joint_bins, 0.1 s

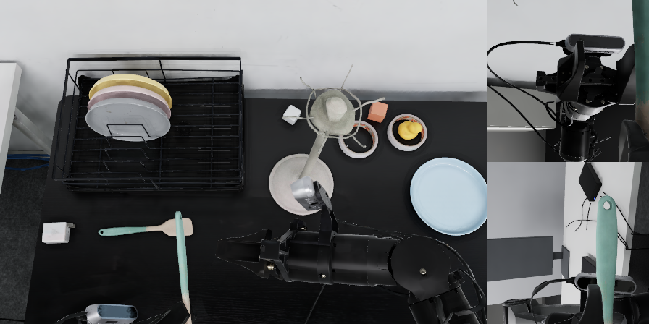R joints 19 76 -69 69 64 3, 240 -19 463, 14 93 -33, 2 -34 -94, 43. L joints -67 55 -16 -17 -55 -91, 163 48 439, 57 -75 34, -1 40 92, 12. Camera 159 -31 1052, 32 0 -95, -1 -100 0

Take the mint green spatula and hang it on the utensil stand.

133 132 129 135 124 122 108 128 128 128 128 128 128 0
